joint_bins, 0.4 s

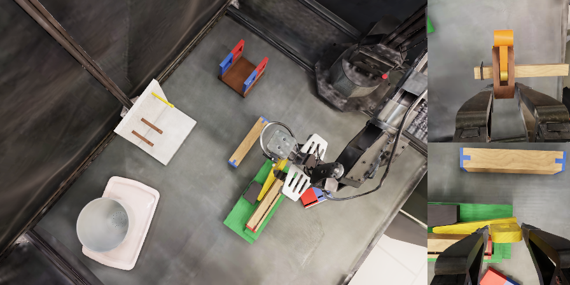R joints 12 4 28 -24 59 108, 11 -128 79, 35 6 -93, 13 -99 -2, 37. L joints -31 4 16 3 67 -25, -180 153 126, 1 -6 -100, -99 15 -1, 24. Camera 97 35 766, 12 -14 -98, -77 -64 0

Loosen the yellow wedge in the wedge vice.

128 122 136 128 126 128 0 128 128 128 128 128 128 0
